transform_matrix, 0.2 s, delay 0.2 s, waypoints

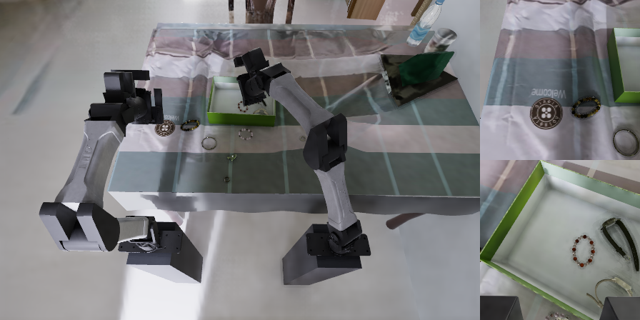R 471 -5 148, 52 32 -79, 40 -91 -11, 16. L 337 302 234, 75 -1 -66, -2 -100 1, 74. Camera -181 8 886, 49 1 -87, 2 -100 0
right matrix: 0.757 0.399 0.518 0.471 0.262 -0.911 0.320 -0.005 0.599 -0.106 -0.794 0.148; gripper: 0.016
left matrix: 0.664 -0.016 0.748 0.337 -0.007 -1.000 -0.015 0.302 0.748 0.005 -0.664 0.234; gripper: 0.074

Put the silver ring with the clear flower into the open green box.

right matrix: 0.713 0.188 0.675 0.534 -0.047 -0.948 0.314 0.003 0.700 -0.255 -0.667 0.116; gripper: 0.000
left matrix: 0.666 -0.016 0.746 0.336 -0.006 -1.000 -0.015 0.302 0.746 0.006 -0.666 0.234
